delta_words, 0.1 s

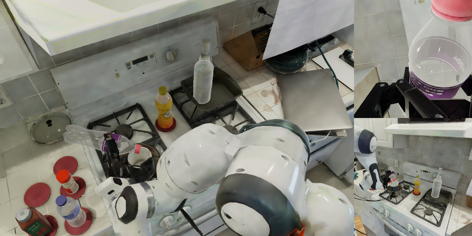R -236 773 499, -39 -3 92, -17 98 -5, 64. Camera 959, 0 79 61, 100 0 0

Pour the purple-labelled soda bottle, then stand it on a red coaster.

R left 1 up 6 tipnear 1 tipright 8 close 40
